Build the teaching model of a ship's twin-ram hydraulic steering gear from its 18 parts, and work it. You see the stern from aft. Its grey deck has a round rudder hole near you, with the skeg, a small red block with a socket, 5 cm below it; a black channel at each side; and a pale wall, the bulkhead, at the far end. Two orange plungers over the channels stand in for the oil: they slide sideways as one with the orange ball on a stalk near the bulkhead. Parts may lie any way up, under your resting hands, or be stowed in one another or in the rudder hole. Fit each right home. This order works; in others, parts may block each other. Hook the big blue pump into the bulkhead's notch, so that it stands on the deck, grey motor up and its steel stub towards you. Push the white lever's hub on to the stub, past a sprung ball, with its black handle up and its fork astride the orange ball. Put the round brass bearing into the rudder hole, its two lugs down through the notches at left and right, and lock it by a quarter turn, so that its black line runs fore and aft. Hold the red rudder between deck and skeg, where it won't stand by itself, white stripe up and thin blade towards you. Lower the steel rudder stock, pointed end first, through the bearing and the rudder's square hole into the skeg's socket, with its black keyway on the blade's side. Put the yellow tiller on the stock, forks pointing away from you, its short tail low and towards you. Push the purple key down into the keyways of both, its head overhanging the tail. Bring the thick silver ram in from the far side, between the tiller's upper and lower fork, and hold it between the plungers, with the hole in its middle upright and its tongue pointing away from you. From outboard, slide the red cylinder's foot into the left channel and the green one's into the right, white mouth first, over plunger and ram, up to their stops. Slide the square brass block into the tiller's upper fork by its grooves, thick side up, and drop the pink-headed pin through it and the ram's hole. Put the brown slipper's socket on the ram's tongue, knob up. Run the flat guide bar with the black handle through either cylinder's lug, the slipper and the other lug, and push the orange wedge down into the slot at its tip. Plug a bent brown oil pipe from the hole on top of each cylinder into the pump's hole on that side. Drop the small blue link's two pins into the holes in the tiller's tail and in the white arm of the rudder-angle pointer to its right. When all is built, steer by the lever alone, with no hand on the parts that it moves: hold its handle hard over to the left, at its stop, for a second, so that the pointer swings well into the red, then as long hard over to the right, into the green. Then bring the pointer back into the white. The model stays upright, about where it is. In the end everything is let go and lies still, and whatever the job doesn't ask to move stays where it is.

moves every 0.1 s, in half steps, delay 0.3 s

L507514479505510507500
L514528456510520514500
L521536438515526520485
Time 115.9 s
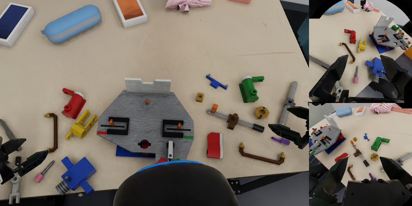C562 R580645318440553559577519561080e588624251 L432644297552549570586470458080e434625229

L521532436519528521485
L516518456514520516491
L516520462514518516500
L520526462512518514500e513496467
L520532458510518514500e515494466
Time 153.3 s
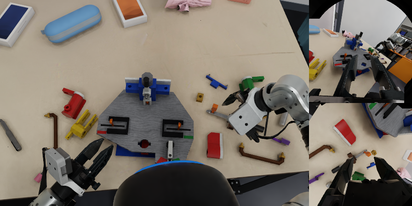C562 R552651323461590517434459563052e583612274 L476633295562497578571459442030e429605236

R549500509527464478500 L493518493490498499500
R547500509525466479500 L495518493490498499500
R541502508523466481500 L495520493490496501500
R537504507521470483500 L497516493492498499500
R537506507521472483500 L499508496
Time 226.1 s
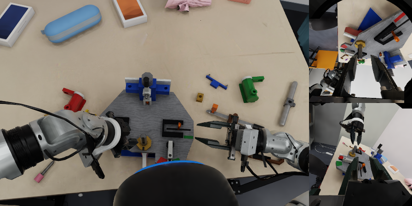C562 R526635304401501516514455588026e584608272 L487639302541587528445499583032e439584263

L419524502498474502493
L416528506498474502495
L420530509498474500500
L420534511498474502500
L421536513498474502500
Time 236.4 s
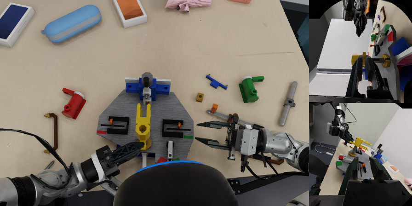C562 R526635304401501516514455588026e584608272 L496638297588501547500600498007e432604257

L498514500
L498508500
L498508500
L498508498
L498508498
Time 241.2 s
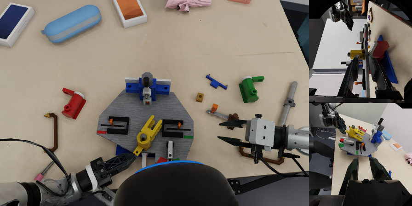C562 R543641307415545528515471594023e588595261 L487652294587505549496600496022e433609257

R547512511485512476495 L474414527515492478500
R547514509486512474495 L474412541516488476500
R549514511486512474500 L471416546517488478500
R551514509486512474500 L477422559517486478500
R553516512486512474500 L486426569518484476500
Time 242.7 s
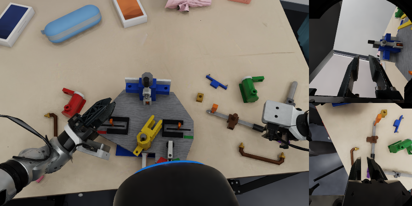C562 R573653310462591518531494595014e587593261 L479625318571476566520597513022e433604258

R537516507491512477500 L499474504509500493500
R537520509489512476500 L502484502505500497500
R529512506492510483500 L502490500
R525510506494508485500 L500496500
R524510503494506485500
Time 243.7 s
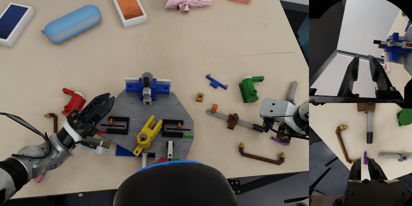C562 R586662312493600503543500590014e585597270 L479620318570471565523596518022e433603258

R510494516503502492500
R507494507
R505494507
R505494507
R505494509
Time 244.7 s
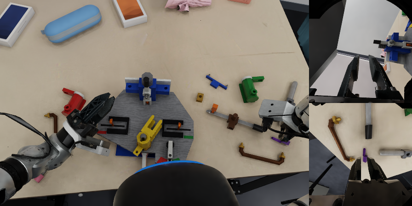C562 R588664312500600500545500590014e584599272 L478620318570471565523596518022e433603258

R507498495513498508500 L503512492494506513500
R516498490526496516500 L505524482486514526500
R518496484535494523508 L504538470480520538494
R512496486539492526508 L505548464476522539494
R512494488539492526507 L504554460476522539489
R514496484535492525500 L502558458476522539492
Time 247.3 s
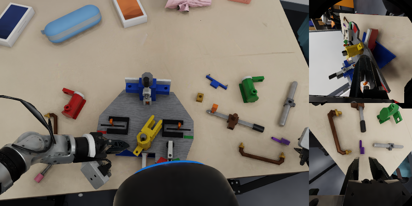C562 R598664307469581549544466583023e589600260 L486651300578557524445582484000e433598260

hold
hold
hold
hold
hold
R495516509 L507500495
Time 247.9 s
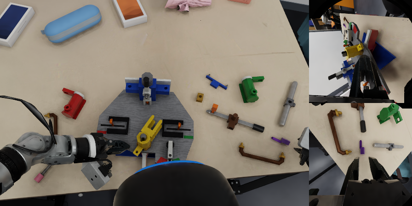C562 R598664307469581549544466583023e589601261 L487651300579557523445582483000e433598260

R490528517 L511500492
R491526517 L512500490500502500500
R500518512 L511500492
R501516510 L511500492
R496518512 L514500490
R496514514 L512498488
R499510510 L509498491
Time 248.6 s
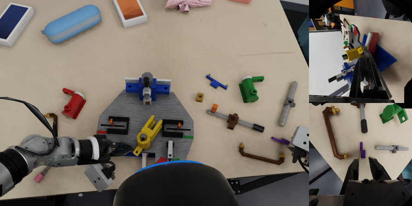C562 R596669310468581549544467584023e588604263 L489652298578558523445582483000e433598259

R501504506502502498477 L509498491
R501500504502502500477 L511500492
R502500502500500500487 L509500493
R500498502500500500487 L511500494
R500498502500500500487 L513500494
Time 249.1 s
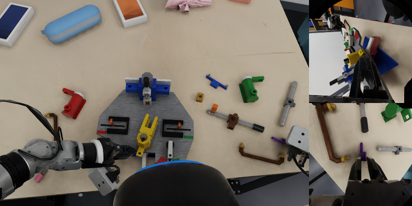C562 R595672311469581549544466583014e588606264 L491652297578558523445582483000e433598259

L511500494
L507500495
hold
hold
hold
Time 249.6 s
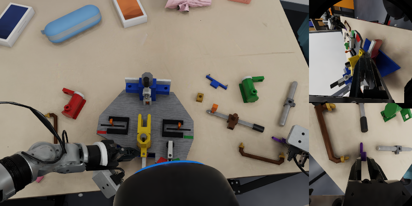C562 R595672311469581549545467583014e588606264 L493652296578558523445582483000e433598259

hold
R500478500 L485488494
R500456500 L469478491
R491448509509488493490 L461468490489494492500
R480458515518476488490 L463466493478488483500
R471466520525468483490 L466464495469484475500
R467462521527466482490 L468466495466482473500
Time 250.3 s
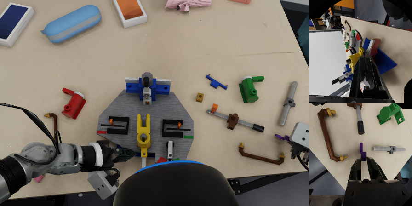C562 R596666312470581550544465583014e588603263 L490649295578558523445582482000e432597256

R463460519529464482490 L472466498466482473500
R459462518529464482490 L472466500466480473500
R455462516527464482490 L473468502466480473500
R451460517529464482490 L475468504466478473500
R449462515529464482490 L479470505466480473500
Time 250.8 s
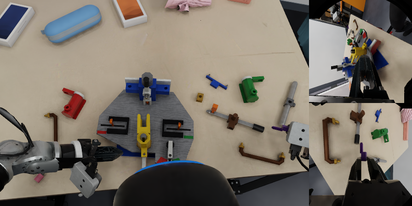C562 R590657316467575558517444581014e588597260 L483642294585548521465582456000e431595253

R447464515529464482490 L481468507468480473500
R446464512529464482490 L483472508468480473500
R442464512529464482490 L485472508466478473500
R440464510529464482490 L485476508466478473500
R436462509529464482490 L485476508466478473500
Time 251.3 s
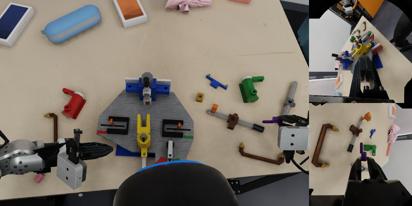C562 R581650319462568563491429570014e588593257 L479637294590538523485574434000e431595253

R434464507529464482490 L485478508466478473500e496506485
R432464506531464482490 L485478508466478473500e495504481
R431466504531464482490 L484478510468478473500
R429466502531464482490 L488476510469480473500
R427466500531462480490 L489488505478484483500
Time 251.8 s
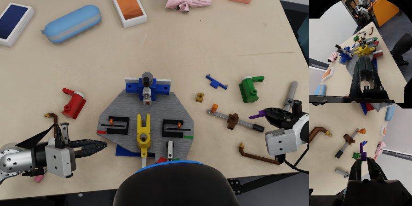C562 R569642320454560566462420547014e588591254 L475633295592527529512551415000e431595251

R428466498531462480490 L493496503489492490500
R426468495531462480490
R426468495529464482490
R424470493531464482490
R424472491531464482490
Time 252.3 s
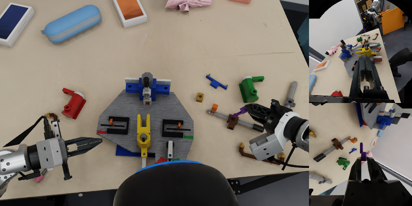C562 R556636320446554565443420520014e588590252 L474629296592519534525538411000e431595249

R423476489529462482490
R421476487529462480490
R423478485531462480490
R424478483531462480490
R424482481531462482490
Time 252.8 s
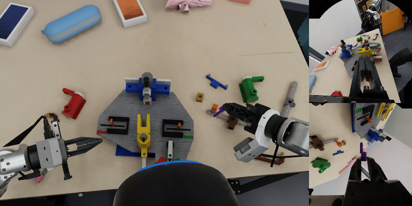C562 R541631318437549560431429485014e588590254 L474630296592519534525538411000e431595249

R426482481531462482490
R426484479531462480490
R428484478531462480490
R429486476531464480490
R431490474531464482490
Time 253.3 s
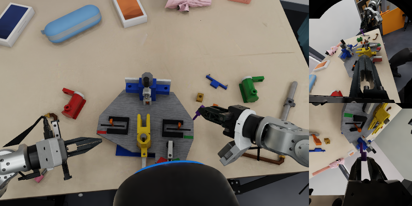C562 R528628315430547553430443457014e587591258 L474630296592519534525538411000e431595249

R431492472531464482490
R434494470531464480490e487528547
R436496469531462480490e483530548
R440492469533462483490
R460486482528474488490
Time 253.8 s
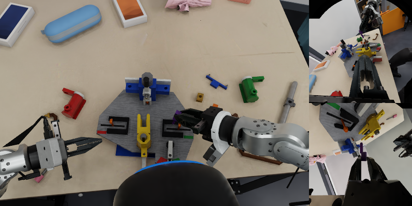C562 R514627310424548544438465430014e585594267 L474630296592519534525538411000e431595249

R466496483522478489490
R467500479520478489490
R463500476520476489490
R476500484515484492490
R480502485511486494490
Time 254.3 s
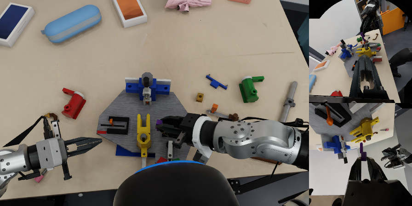C562 R503628304421550534453486413014e582598275 L474630296592519534525538411000e431595249

R482502487511488495490
R478502485511486495490
R480502485511486495490
R480500485511486494490
R482500485511488494490
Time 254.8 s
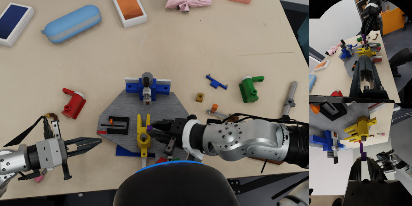C562 R499629302420551532460495408014e579599280 L474630296592519534525538411000e431595249

R484500488511488495490
R489500490507492497490
R493498493504494501490
R493496493
R493496493
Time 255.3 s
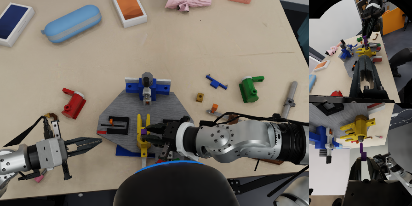C562 R497629301420553530466501406014e577600282 L474630296592519534525538411000e431595249

R493496493
R495496495
R496496497
R498496500
hold
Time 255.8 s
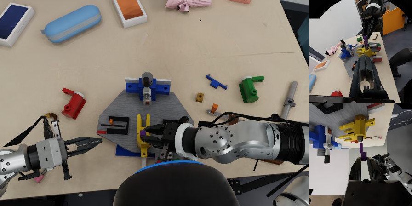C562 R496629300420553529467502406014e576600282 L474630296592519534525538411000e431595249

hold
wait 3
R498502498498498502490
R498504498495496503490
R498504498
hold
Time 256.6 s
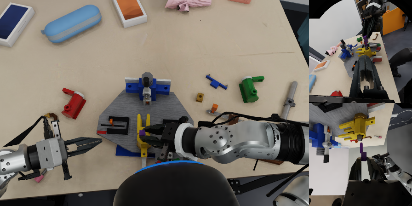C562 R496629300419552528468502405014e576600282 L474630296592519534525538411000e431595249

R502510502
R502516502
R502522502
R502524500
R502518500
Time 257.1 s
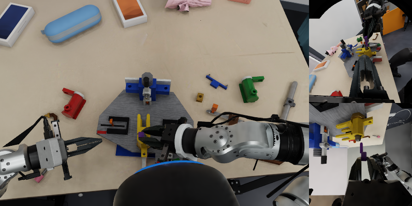C562 R495630299418551526470501405014e577601282 L474630296592519534525538411000e431595249

R502518502
R502518500
R502516500
R502516500
R502520500
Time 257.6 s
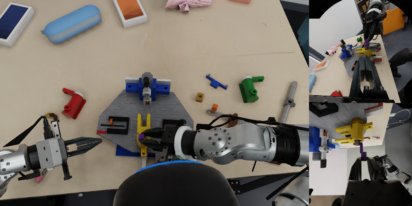C562 R495633299418551526470500404014e577603282 L474630296592519534525538411000e431595249

R504520501
R506518501499502494490
R508518501497502492490
R508518501497502492490
R510518501497502493490
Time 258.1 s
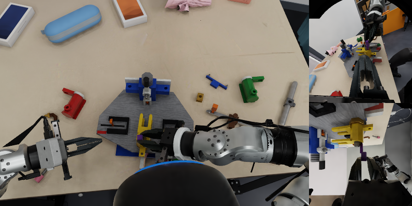C562 R494633299416548526471500404014e576604282 L474630296592519534525538411000e431595249

R510518501497504493490
R508516501497502493490
R508516501497502493490
R508516501497502493490
R508516501497502493490
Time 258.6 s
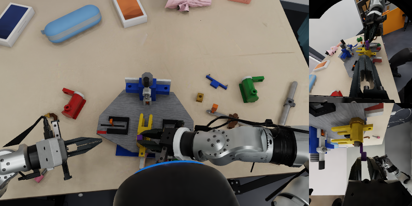C562 R494633299416548526471501404014e576604283 L474630296592519534525538411000e431595249

R508514501497502493490
R508514501497502493490
R508514501497502493490
R508514503499502496490
R508514503499502496490
R508514501499502496490
R508516501497502493490
R508516501497502493490
R508502503497518495490
R507486505496532497490
R507488505499528496490
R506490503500514498490
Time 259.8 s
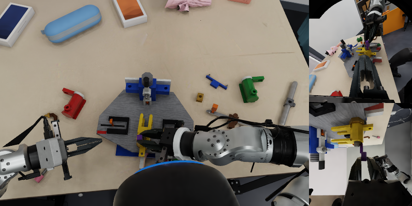C562 R494633299417548527469500405014e576604283 L474630296592519534525538411000e431595249

R500492502
R499492504
R499496504
R500502502
R500508502
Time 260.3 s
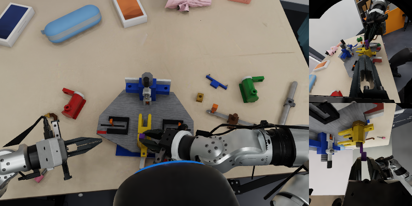C562 R495634300422552536458500409014e575604284 L474630296592519534525538411000e431595249

R500512502
R500514502
R500514500
R500510500
R500506500
hold
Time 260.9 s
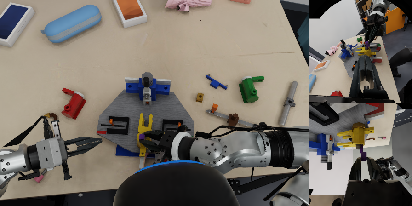C562 R495635300422551536458501409014e575605283 L474630296592519534525538411000e431595249

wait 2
R500508500
R500512502
R500516502
R500518502498498500490
R500514500
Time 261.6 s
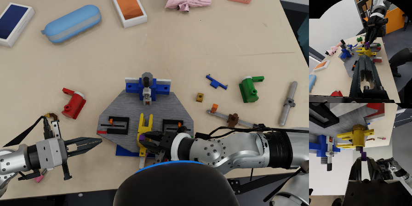C562 R495636300422551536458501409013e575606283 L474630296592519534525538411000e431595249

R502512498
R504514499498500498490
R505514497
R505512497
R505512497
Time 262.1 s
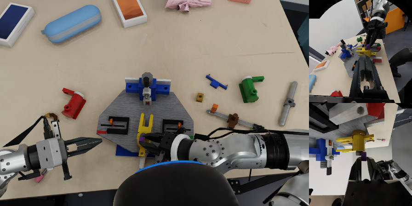C562 R495639300421550535459499409013e575608283 L474630296592519534525538411000e431595249

R504510499
R504510499
R504510499
R504510499
R504510499
R504510499
R504510499
R504510499
R504510499
R504510499
R504510499
R502504500498500498520
R500500500500500500520
R498498500500500502516
R496498499
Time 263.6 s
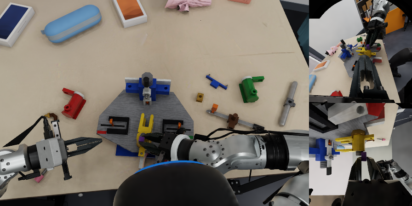C562 R495639300421550535459500409015e575608283 L474630296592519534525538411000e431595249

R516486490
R535474481
R539470483495502509500
R520464489491504523500
R511470506487510534500
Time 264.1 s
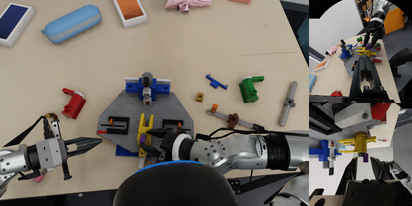C562 R498640301423552538456501410032e577608282 L474630296592519534525538411000e431595249

R509472520486516538500
R508474527486518542500
R510474532486520542500
R514476532486522542500
R516478533486522542500
